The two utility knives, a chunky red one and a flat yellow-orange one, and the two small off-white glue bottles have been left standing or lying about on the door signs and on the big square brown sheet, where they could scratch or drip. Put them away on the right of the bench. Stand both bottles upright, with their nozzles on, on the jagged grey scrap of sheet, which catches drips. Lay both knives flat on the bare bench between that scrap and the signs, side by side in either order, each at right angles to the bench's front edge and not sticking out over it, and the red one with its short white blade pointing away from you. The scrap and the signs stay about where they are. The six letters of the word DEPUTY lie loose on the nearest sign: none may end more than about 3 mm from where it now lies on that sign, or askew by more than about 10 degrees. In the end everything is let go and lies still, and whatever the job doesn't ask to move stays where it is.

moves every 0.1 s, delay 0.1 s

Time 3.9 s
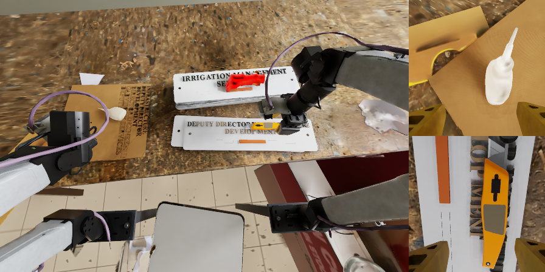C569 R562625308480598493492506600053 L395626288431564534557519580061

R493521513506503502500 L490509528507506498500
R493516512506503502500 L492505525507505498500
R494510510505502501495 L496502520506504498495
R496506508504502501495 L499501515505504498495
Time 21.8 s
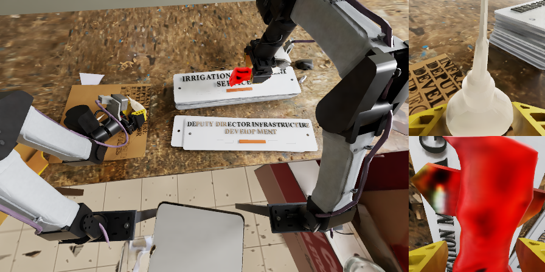C569 R542608349484598508521512403055 L442634329555530578583495444049

L500505497
R500505501 L500505497
R500505501 L500505497
R500505501 L500505497
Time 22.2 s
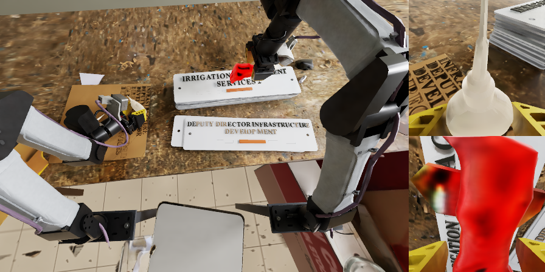C569 R542606349484598510521513403055 L442634329555530578583495444049

R500505501 L500505497
R500505501 L500505497
R500505501 L500505497
R500505501 L500505497
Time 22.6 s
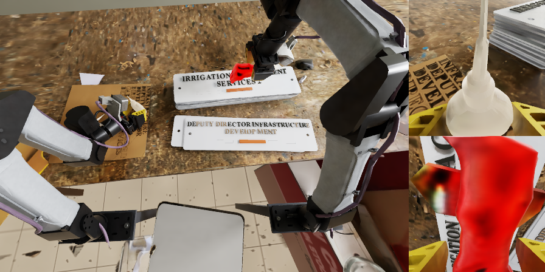C569 R542606349484598510521513403055 L442634329555529578582497443049

R500505501 L500505498
R500505501 L500504498
R499504500 L500504498
R499502500 L500504498
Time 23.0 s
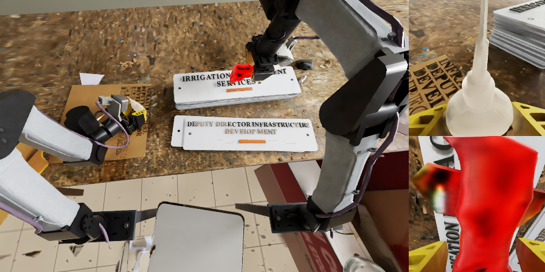C569 R542607349484598509521512403055 L442634329555529578582497443049

L500504498
L500504498
L500503498
L500503498
L500503498
L500503498
L500503499
L500502499
L500503499
L500503499
L500502499
L500502499
R514496494499493500500 L500502499499500499519
R529493488499486500500 L500501499499500499519
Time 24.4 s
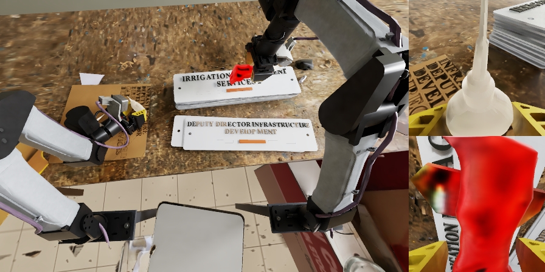C569 R542608349484598509522512403055 L442636328555532577583494444055

R547491479498476499500 L500494503503501500512
R562488470498469498500 L498487509506500500500
R567482465499463498500 L498488509506500500500
R565480462501458498500 L498488508505499500500
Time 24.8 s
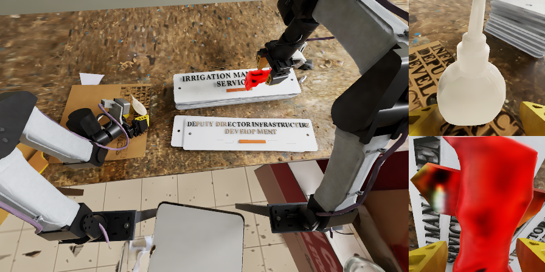C569 R560609345484599501542508409055 L443637327556533576582492443066

R563486460500456498500 L498489507505500500500
R561494459499454498500 L499489506505500500500
R562501459498454498500 L500489505505500501500
R564506459498454498500 L501490504506501501500
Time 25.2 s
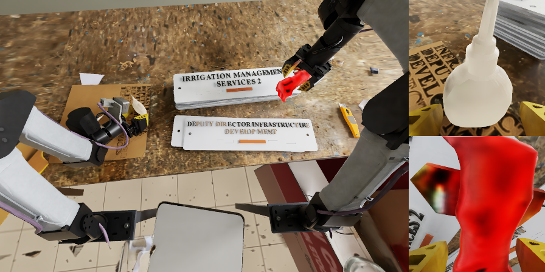C569 R578609338484599495568508427055 L442637327555533576582492444066

R565510460498454498500 L501490504506501501500
R565511461499453498500 L501490504505501501500
R564516463500453497500 L501490504505501501500
R564520465500453497500 L501491503505501501500
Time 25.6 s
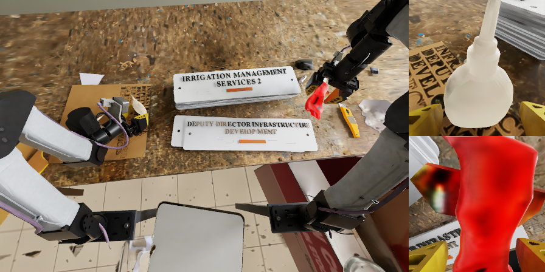C569 R602617326488598485592506462055 L442637328555533577583492444066

R558524469501457497500 L501491503505501501500
R552526474501461497500 L501493502504501501500
R537527482501469498500 L501495501
R524526489501476498500 L501497501
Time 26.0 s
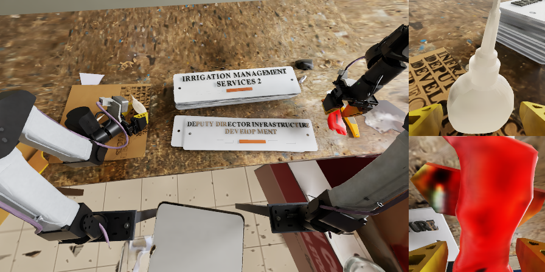C569 R619627318494598482600505494055 L442636328555531578583494444066

R512524494501484498500 L501498500
R504524495499489499500
R501520495498494500500
R500517494497496501500
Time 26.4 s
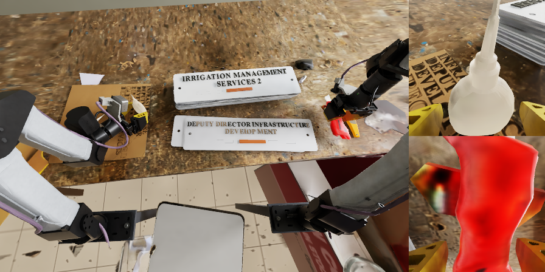C569 R623633318498599485600503506055 L442635329555530578582495444066

R498513493497497501500
R497509491496498501500
R496506490496498501500
R497505489496498501500
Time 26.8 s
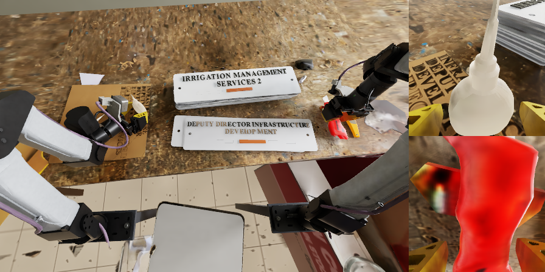C569 R623635319499599486600502507055 L442635329555530578582495444066

R496505489495498501500
R496504489495498502500
R497502490496499501500
R497502491496499501500
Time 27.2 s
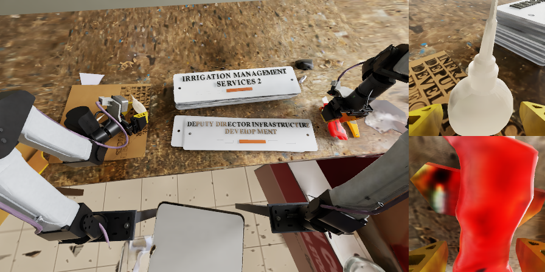C569 R623636318499599485600502508055 L442635329555530578582495443066

R497501493497499501500
R498499496
hold
hold
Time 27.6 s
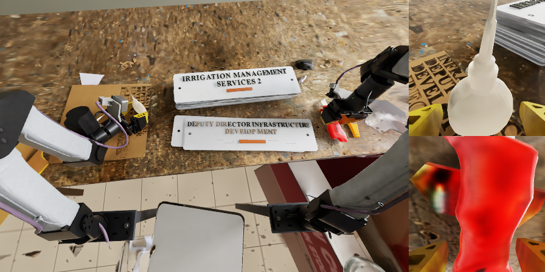C569 R622636316498598482600503509055 L442635329555530578582495443066

hold
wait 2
L493495491
R500498501 L487489482
R500498501500500500519 L478486474496497502500
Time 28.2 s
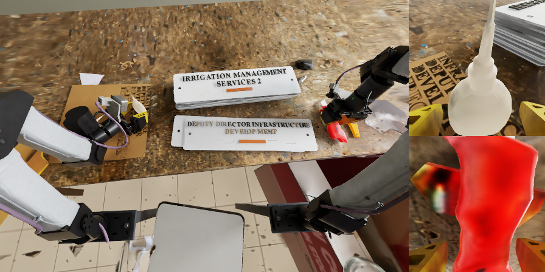C569 R622636316498598482600504509055 L440633327555529578582496443066

R500498501500500500519 L474486471492495504500
R501498502501501500512 L473494475484493508500
R501498503 L473504477476491511500
R501490503 L472516480467489514500
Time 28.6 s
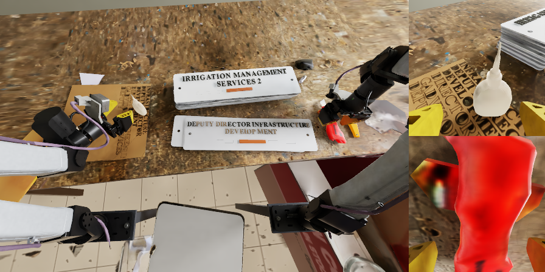C569 R622636315498598481600504509073 L432622322548531582586501449066

R501482504 L468523483461487517500
R497468506502500500500 L466527482457488519506
R492457509504499500500 L465529478455490520506
R473452514507496502500 L465528474455493521505
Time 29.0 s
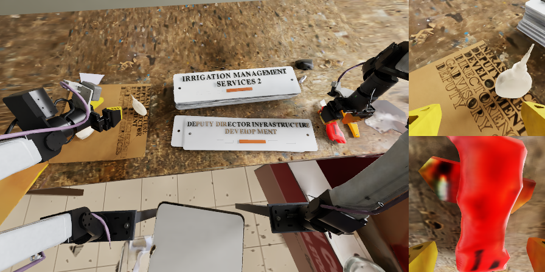C569 R622631317498598481599504509073 L422618322531560573590505458072

R454450518510494504500 L466525471455496522500
R433457522513492507500 L466525470455499522500
R421464524515491509500 L467523468455502522500
R415472520516492510500 L469519466456505521500
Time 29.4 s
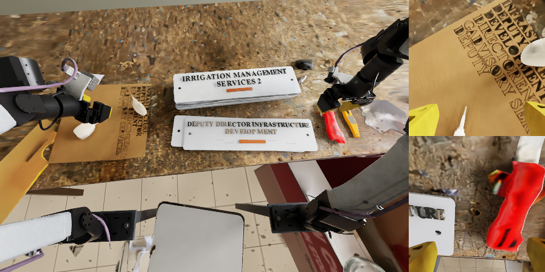C569 R609620322497599488598505520073 L413618322516583554590510458073

R412478516515493511500 L470515465456507521500
R412481511516494511495 L470512464456509520500
R413482510518494511495 L471510464456511519500
R413483503519494511495 L474507463458513517500
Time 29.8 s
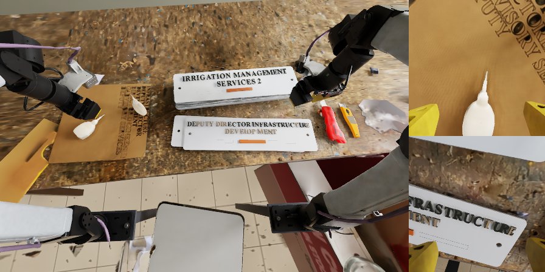C569 R577614324489599500593511535069 L402618319498598519584512448073

R413482501520494512500 L477505463459514515500
R413483498520494513500 L482503465464512512500
R412483498521494514500 L486503468469510509500
R411485502521494514500 L491503471476507506500
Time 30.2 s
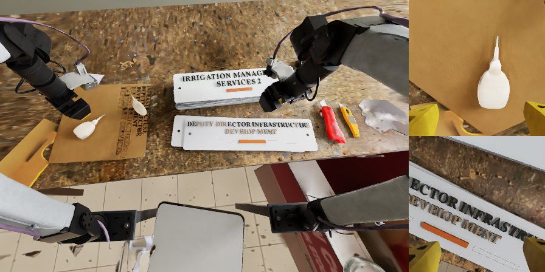C569 R553611319481598510587512547067 L397618317487599497578508437073

R410485506521493515500 L495503475482505504500
R408486513522493516495 L498504480486503502500
R408487516522494516495 L499504484488502502500
R408490519521494515500 L500505486490501501500
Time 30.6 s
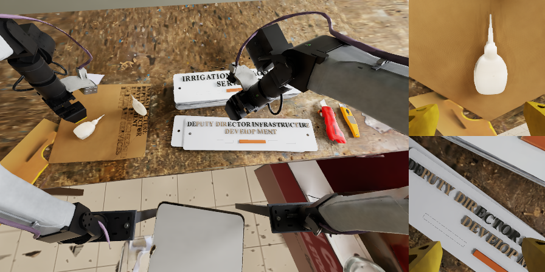C569 R522609315468592523577512563062 L395617313484598488575504434073

R407494521520494515500 L500505487490501501500
R405496523520493515500 L500504488491501501500
R403491525522493516500 L500503491494501500500
R400487525523493518500 L500500494497500500500
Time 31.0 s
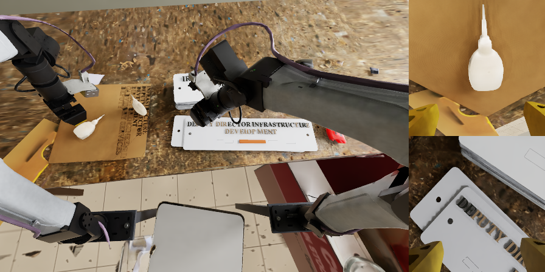C569 R496613314458586529568509573062 L395619311483597481574500433073

R398486524523492519500 L500499497
R402489522522492518500
R406490521521492518500
R423489518519494516500
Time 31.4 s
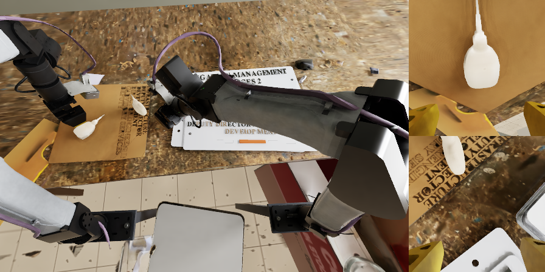C569 R471616316447577535559504581062 L395619310483596479574499432073

R438486516516495514500
R460482515513498512500
R474479514510499511500
R483481512508500509500
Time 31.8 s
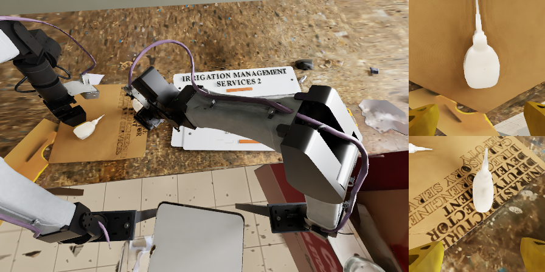C569 R456618318439569539554500584062 L395619310483596479574499432073

R486483510507500508500
R486484510506500508500
R486485509506500508500
R487486508505500507500
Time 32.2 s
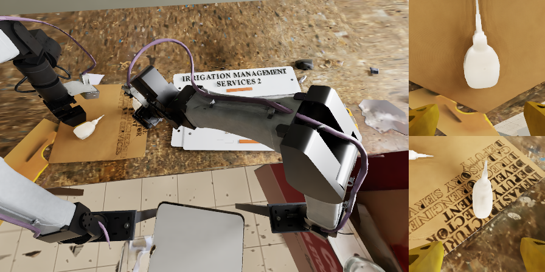C569 R455616319438567540554499584062 L395619310483596479574499432073

R490490507504500505500
R494494504502500503500
R497498502
hold
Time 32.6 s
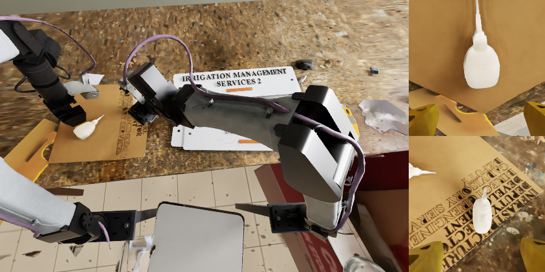C569 R452613320435563543554499584062 L395619310483596479574499432073

hold
hold
hold
hold
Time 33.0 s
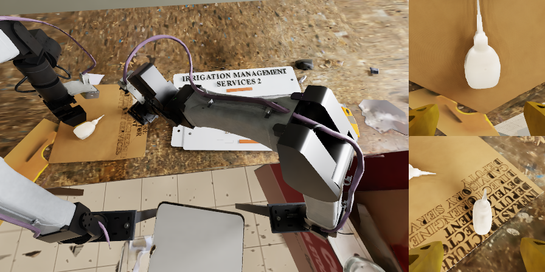C569 R452613321435563543554499584062 L395619310483596480574499432073

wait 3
R495511504 L500512498499501501500
R490522509 L499525496498502501500
R484532514500499500500 L498536495498503502500
R482536516 L496540497499503502500
R481528515 L494537500501503502500
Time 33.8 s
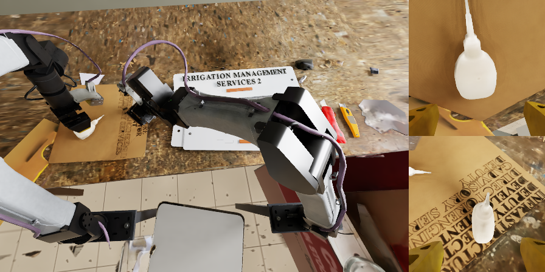C569 R448623323436564542554498584062 L395627306483596477573497432073

R481516514 L492533503501502502500
R484505512502499503500 L492528504
R488501511 L493524503
R494501507501499501495 L494520500499501501496
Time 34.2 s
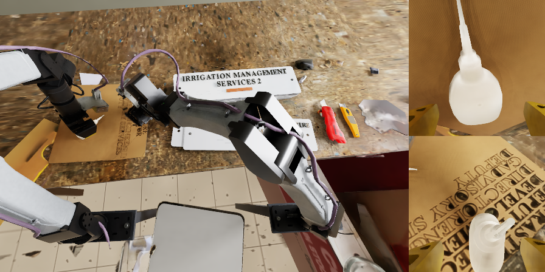C569 R442628327435563543554498584062 L395634307481596480572500431073

R497502504500499500495 L495516499
R500503502499499500490 L496513499498501500490
R501503501499499500490 L497510499497501500491
R502504500499499499490 L497510497497501500494
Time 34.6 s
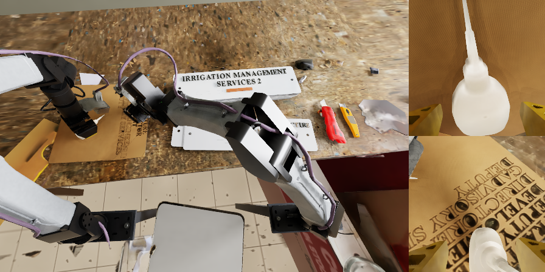C569 R441628328434562543553498585050 L394635307481596482572501430063

R502504500499499499490 L498510497496500500500
R502504500499500499490 L498510497496500500500
R502504500499500499490 L498508497497500500500
R502503501499500499490 L498504499
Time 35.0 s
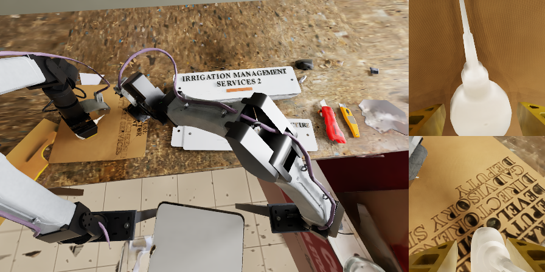C569 R441628328434562542553498585036 L394638307481596479571499430061

R502502501499500500490
R501501501500500500490
R501500500500500500490
R500500500500500500490
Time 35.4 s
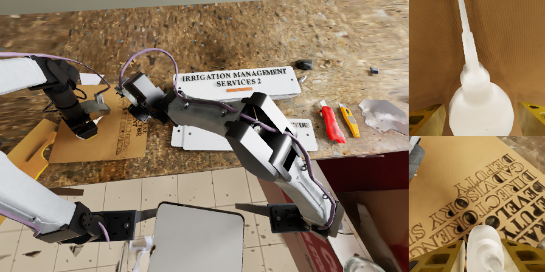C569 R441629328434563542552499585026 L393638307481596479571499430061

R500500500500500500495
R500500500500500500495
R500500500500500500495 L500500500500500500495
R500500500500500500505 L500500500500500500495
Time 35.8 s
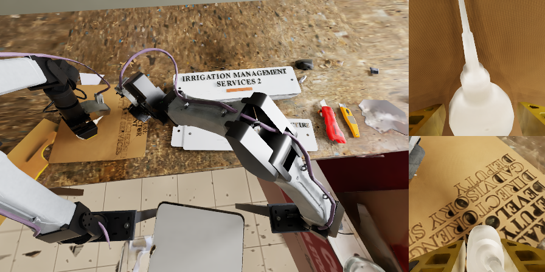C569 R441629328434563542552499585026 L393638307481596479571499430059

L500500500500500500490
L500500500500500500490
L500500500500500500490
L500500500500500500490
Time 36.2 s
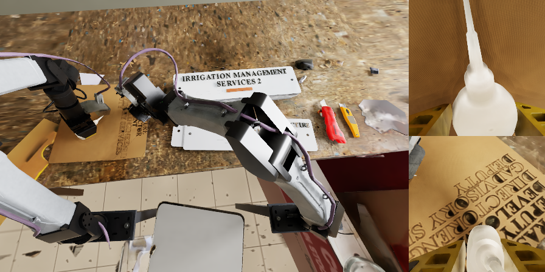C569 R441629328434563542552499585026 L393638307481596479571499430050

L501500500500500500495
L501500500500500500495
L500500500500500500495
L500500500500500500505
